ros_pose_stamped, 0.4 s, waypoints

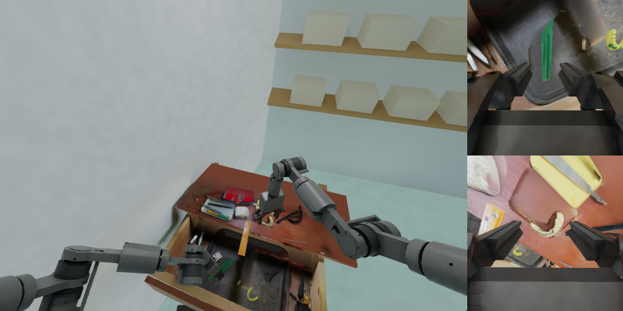R 569 -153 211, -1 0 -100, 31 -95 -1, 72. L 400 87 91, 14 -11 -98, -75 -66 -3, 45. Base. Camera 108 1 1084, 71 0 -70, -1 -100 -1
right_pose: {position: {x: 0.5689, y: -0.1527, z: 0.2105}, orientation: {x: -0.987, y: -0.159, z: 0.004, w: 0.002}}
right_gripper: {position: 0.0724}
left_pose: {position: {x: 0.4000, y: 0.0870, z: 0.0908}, orientation: {x: 0.906, y: -0.413, z: 0.085, w: 0.022}}
left_gripper: {position: 0.0449}
base: {forward: 0.0000, left: 0.0000, turn_left: 0.000}

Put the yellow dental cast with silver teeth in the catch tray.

right_pose: {position: {x: 0.5690, y: -0.1503, z: 0.2042}, orientation: {x: -0.988, y: -0.154, z: -0.002, w: 0.004}}
right_gripper: {position: 0.0740}
left_gripper: {position: 0.0461}
